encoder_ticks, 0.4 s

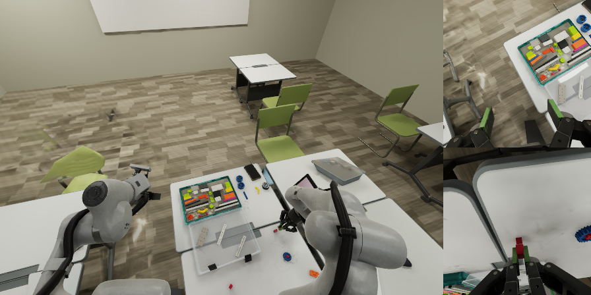R joints -3 11 -10 -143 34 132 30, 393 -320 47, -17 44 -88, -94 -34 1, 12. L joints 5 -63 5 -160 1 126 11, 351 356 395, 49 -1 -87, -2 -100 -1, 88. Camera -55 5 1137, 70 4 -71, 7 -100 1
2015,2176,1938,422,2440,3553,2393,12,2102,1332,2109,232,2055,3482,2170,88

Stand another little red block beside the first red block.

2013,2198,1940,426,2455,3566,2376,0,2102,1332,2109,232,2055,3482,2170,88
